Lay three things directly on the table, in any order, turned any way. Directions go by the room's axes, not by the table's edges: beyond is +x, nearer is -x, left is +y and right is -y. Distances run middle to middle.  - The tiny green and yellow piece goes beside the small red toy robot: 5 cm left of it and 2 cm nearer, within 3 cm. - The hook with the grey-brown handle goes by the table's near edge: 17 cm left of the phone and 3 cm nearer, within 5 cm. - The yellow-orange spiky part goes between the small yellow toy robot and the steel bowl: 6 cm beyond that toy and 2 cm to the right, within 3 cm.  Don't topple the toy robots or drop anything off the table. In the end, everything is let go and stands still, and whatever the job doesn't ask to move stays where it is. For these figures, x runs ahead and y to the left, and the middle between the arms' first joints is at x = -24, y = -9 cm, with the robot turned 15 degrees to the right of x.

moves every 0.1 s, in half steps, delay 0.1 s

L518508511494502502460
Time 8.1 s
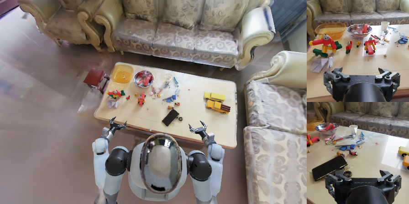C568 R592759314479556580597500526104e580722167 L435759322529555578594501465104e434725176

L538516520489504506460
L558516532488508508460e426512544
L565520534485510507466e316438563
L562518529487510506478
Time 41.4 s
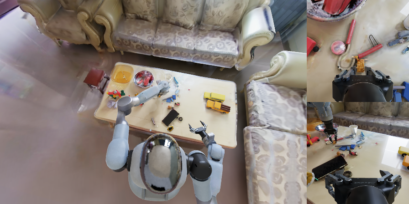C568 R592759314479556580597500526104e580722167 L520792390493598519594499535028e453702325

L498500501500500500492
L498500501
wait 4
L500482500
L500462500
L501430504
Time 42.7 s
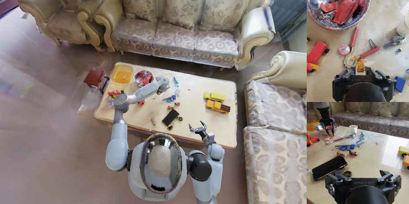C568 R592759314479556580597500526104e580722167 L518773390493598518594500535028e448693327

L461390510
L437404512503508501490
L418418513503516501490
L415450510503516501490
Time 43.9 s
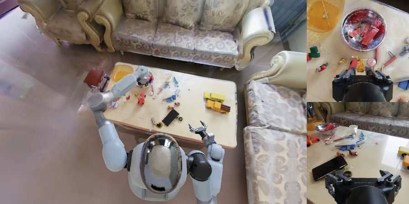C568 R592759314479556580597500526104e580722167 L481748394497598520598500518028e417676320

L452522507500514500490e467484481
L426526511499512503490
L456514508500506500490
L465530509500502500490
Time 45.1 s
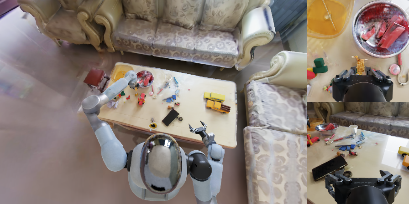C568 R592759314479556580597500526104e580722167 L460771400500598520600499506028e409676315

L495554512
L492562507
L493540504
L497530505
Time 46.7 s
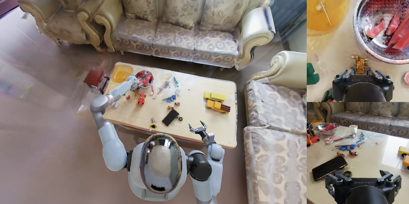C568 R592759314479556580597500526104e580722167 L459791403500598519600499506028e415682319

L499496504
L502496506
L503496503
L503498503
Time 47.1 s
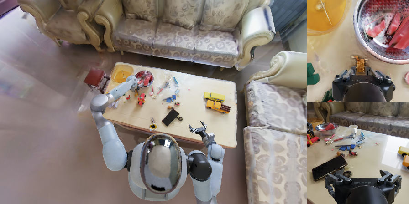C568 R592759314479556580597500526104e580722167 L458791403499598520600499506028e416681319

L503498501
hold
hold
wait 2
L500500500500500500514
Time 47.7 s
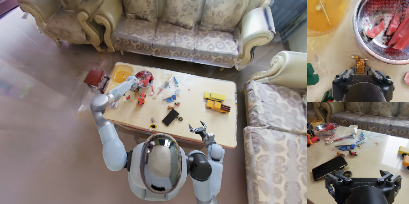C568 R592759314479556580597500526104e580722167 L459791404499598520600499506028e416681319

L500500500500498500512
L500500500501498502509
hold
hold
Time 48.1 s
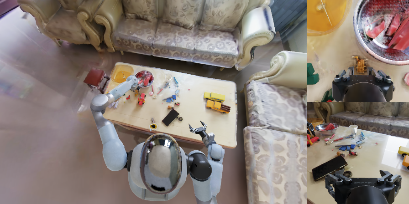C568 R592759314479556580597500526104e580722167 L459791404499598520600500507038e416681319

hold
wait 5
L500472500
L500444500
L499410504
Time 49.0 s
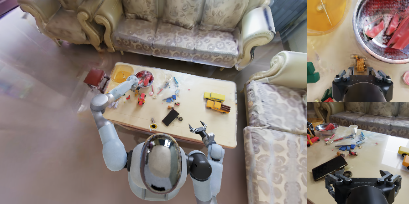C568 R592759314479556580597500526104e580722167 L459788403498598520600500507038e416679319

L499394503
L501388489
L498392475
L497404451508516498500
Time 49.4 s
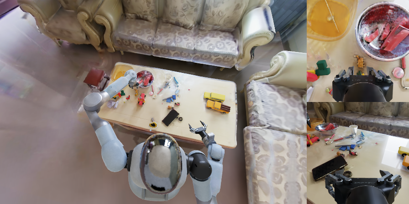C568 R592759314479556580597500526104e580722167 L458768401498598520600501508038e410669316

L495414437516528497500
L491432413514532498500
L498444402514532498500e425442410
L495460426511524501500
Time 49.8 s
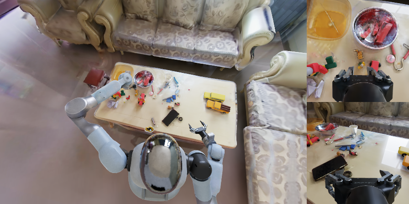C568 R592759314479556580597500526104e580722167 L457752388504596529600499490038e396659304

L498478453504514501500
L500488473502508499500
L496490480504506499500
L496492482502506499500
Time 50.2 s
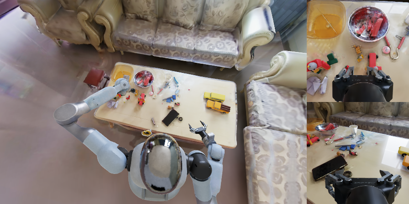C568 R592759314479556580597500526104e580722167 L456747379507594532598500481038e390653294

L497494484e498476486
L496494489503504501500
L499494490
L500494487502504499500
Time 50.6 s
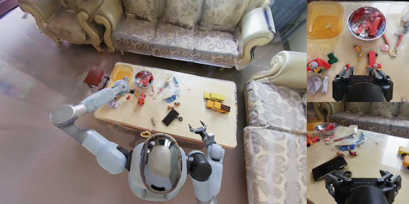C568 R592759314479556580597500526104e580722167 L456746377508594533597500478038e389650292

L497494490e500474487
L498498494e504474492
L496498499
hold
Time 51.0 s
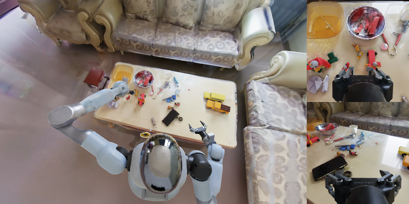C568 R592759314479556580597500526104e580722167 L455745375508594534597500476038e388648290

hold
hold
hold
hold
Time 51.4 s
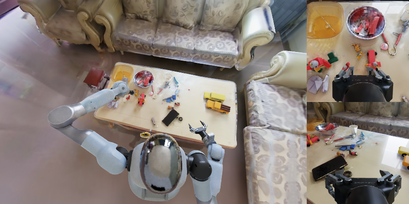C568 R592759314479556580597500526104e580722167 L455745375508594534597500476038e388648290

hold
hold
hold
hold
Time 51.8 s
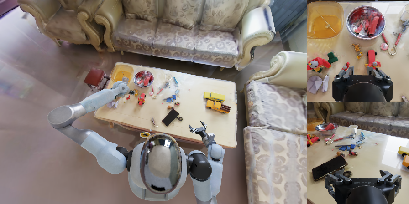C568 R592759314479556580597500526104e580722167 L455745375508594534597500476038e388648290

hold
hold
hold
hold
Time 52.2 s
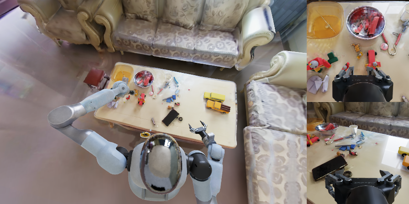C568 R592759314479556580597500526104e580722167 L455745375508594534597500476038e388648290

done
